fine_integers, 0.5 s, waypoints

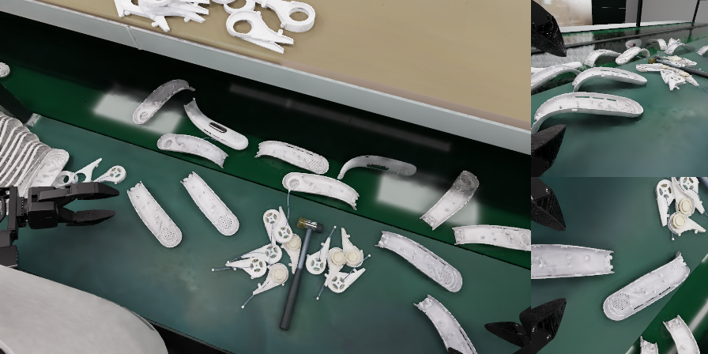R 236 -585 81, 25 24 -94, 71 -71 0, 85. L 256 185 90, 50 -72 -49, -36 34 -87, 85. Camera 146 -204 759, 38 13 -91, 33 -95 0
23622,-58520,8061,-27408,-11406,-4947,8494,25561,18508,9030,-8703,23507,-14262,8467

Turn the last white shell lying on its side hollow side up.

23622,-58520,9461,-27481,-11351,-4842,8494,25427,18547,9083,-8745,23513,-14317,8500
